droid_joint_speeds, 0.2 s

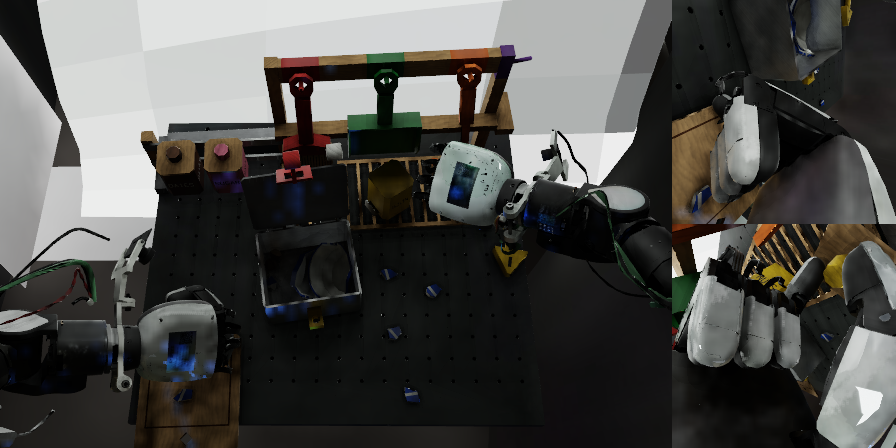R joints -27 -69 92 -72 40 -34, 555 -192 52, -10 12 -99, -43 -90 -7, 16, tips 52 100 72, 53 58 77, 28 80 14, 41 79 -2, 54 79 -14. L joints 48 -54 69 71 -53 58, 398 182 21, 3 0 -100, -3 -100 0, 66, tips 37 -121 76, 37 -29 80, 23 -73 15, 37 -72 0, 53 -72 -12. Camera 147 -12 851, 43 0 -90, -4 -100 -2

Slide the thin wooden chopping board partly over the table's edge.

[-0.08, -0.08, 0.13, 0.06, 0.11, -0.08, 1.00, 0.000, 0.000, 0.000, 0.000, 0.000, 0.000, 0.000, 0.000, 0.000, 0.000, 0.000, 0.000, 0.000, 0.000, 0.000, 0.00, 0.00, 0.00, 0.00, 0.00, 0.00, 0.27, 0.000, 0.000, 0.000, 0.000, 0.000, 0.000, 0.000, 0.000, 0.000, 0.000, 0.000, 0.000, 0.000, 0.000, 0.000]
